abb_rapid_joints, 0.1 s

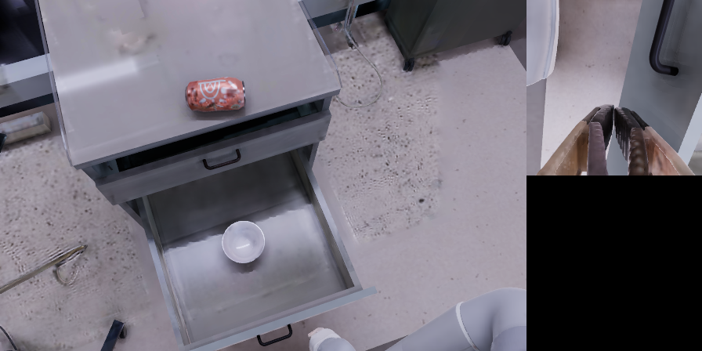R joints -47 40 85 151 -88 47 9, 210 -130 -398, 30 5 -95, 94 14 31, 0. Camera 244 3 829, 34 -14 -93, -38 -93 0
MoveAbsJ [-47.3,40.5,85.1,150.7,-88.3,47.2,9.2], vmax, fine, tool0;
g_MoveTo 0.0;

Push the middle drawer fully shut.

MoveAbsJ [-45.2,40.5,82.1,147.9,-88.3,46.4,7.4], vmax, fine, tool0;
